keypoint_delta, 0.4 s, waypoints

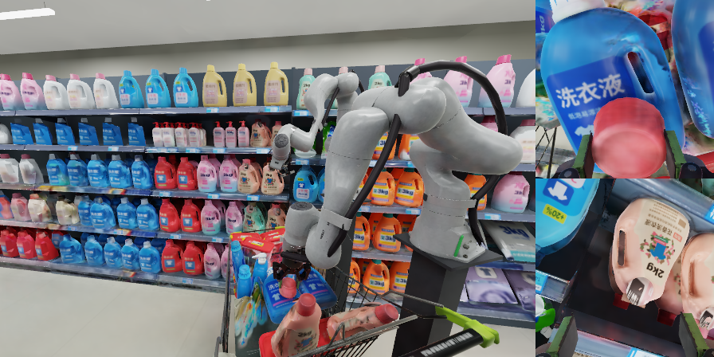R 81 197 1181, 5 51 86, -92 37 -17, 86. L 82 558 602, -8 99 13, 100 8 4, 60. Camera 1394, 0 23 97, 100 0 0

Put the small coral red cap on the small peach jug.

R584516400402483532415474460 L444366578487492507568505520
